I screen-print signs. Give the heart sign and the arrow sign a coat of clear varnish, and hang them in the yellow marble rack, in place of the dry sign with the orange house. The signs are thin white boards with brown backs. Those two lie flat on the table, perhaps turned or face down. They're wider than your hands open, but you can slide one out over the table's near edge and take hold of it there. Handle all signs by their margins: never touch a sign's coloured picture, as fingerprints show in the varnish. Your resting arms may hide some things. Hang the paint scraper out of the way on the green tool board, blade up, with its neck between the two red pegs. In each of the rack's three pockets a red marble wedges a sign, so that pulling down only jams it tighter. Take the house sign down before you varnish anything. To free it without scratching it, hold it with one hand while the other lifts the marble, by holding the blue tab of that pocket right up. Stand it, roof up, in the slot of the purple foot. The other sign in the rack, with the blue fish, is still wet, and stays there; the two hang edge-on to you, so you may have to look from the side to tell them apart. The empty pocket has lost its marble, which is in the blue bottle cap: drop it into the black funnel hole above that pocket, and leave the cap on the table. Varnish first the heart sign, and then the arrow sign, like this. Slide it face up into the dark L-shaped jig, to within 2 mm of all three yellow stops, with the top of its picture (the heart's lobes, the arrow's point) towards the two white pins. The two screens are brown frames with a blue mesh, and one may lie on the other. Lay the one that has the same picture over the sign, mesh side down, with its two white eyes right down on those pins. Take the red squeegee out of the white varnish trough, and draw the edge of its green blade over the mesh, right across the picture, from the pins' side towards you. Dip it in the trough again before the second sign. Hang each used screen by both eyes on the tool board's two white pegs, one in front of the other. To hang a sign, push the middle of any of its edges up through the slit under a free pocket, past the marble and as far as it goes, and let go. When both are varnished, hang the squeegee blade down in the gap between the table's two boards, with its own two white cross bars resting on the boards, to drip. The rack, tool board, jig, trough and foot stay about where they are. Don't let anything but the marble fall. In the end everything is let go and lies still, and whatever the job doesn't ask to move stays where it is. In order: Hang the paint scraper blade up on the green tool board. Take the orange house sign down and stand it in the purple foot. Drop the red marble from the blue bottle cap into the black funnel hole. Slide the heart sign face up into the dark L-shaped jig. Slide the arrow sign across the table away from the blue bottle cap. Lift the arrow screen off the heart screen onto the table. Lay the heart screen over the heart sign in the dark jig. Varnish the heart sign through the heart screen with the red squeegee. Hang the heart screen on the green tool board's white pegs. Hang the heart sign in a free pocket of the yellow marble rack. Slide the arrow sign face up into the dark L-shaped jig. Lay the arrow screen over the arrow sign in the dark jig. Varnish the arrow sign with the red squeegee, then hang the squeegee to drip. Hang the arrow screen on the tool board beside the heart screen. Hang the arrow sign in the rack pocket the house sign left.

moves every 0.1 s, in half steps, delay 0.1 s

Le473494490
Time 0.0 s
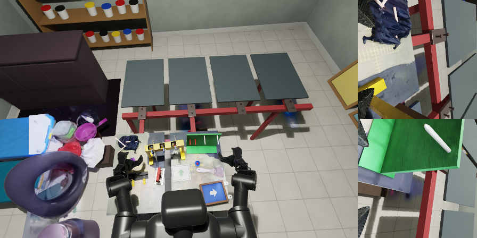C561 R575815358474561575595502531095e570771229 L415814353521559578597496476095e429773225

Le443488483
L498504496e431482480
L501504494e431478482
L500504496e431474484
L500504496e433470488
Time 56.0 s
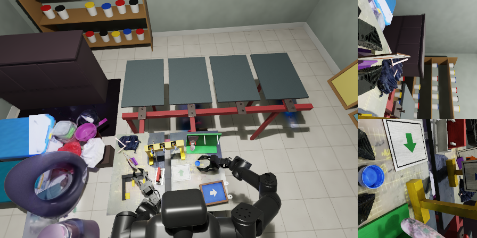C561 R526839336419557515519500598060e605741272 L415817323438502579579501562027e420769214

hold
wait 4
R510480499
R518458498
R513444485492512497500
R500442472482522494500
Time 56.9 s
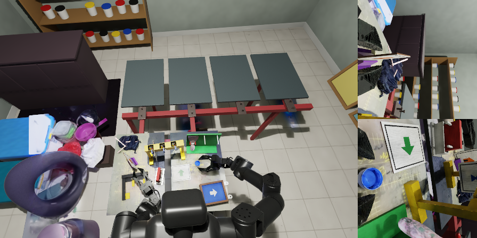C561 R527834335420558516520502598062e608737271 L415817323438502579579501562027e420769214

R473440443470532493500
R459444434463542491500
R446442425461542491500
R444440429461542491500
R444444429461544491500
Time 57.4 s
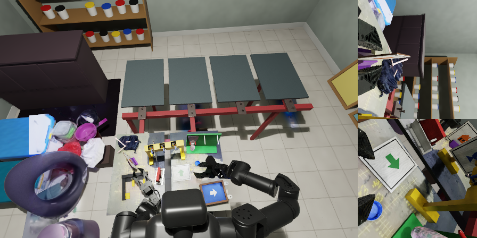C561 R519823320433571522554527580062e618726266 L415817323438502579579501562027e420769214

R444448429463544491500
R446472429469544483500
R444496425474546478500
R444532423482542470500
R448564425489540461500
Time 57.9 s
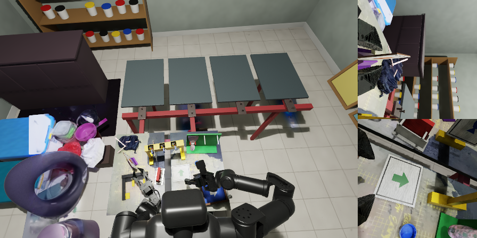C561 R509817305458587527587530538062e613732268 L415817323438502579579501562027e420769214

R450582426493534459500
R452586432497528462500
R466572453498518476500
R473556468497508490500
R495538490499504494500
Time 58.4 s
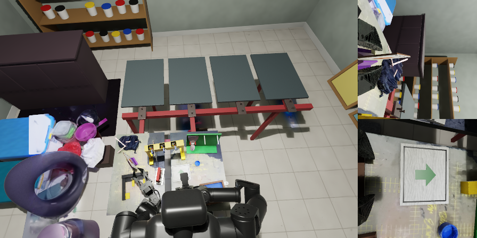C561 R501837292495595531599501512062e589756269 L415817323438502579579501562027e420769214

R499524494
R500510498e497498508
Re499496510
hold
hold
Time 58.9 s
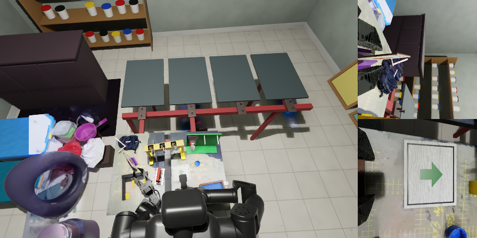C561 R501840292497595531599500511062e587758269 L415817323438502579579501562027e420769214

hold
hold
R500504500
R502512498
R504514498
R504512498
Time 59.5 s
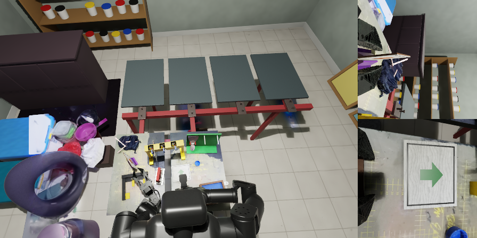C561 R501841291496595531599500511062e586758269 L415817323438502579579501562027e420769214

R502510500
R500510500
R502510500
R504508498
R504508498
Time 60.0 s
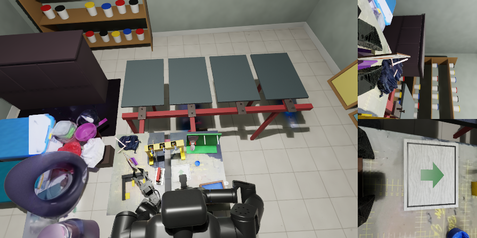C561 R500842292496595531599500511064e586758269 L415817323438502579579501562027e420769214

R504506498
R506504499
R506502499
R500500500
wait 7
R506500499
R510500495
R509500485
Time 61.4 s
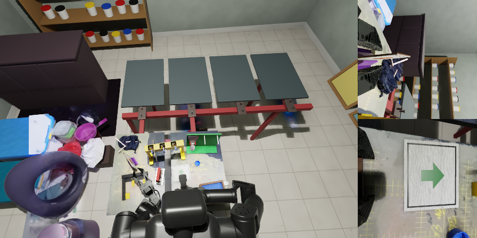C561 R500842292496595531599500511063e586758269 L415817323438502579579501562027e420769214

R504500474
R503500462498502502500
R506502454496506502500
R508502451490506499500
R504502448486506499500
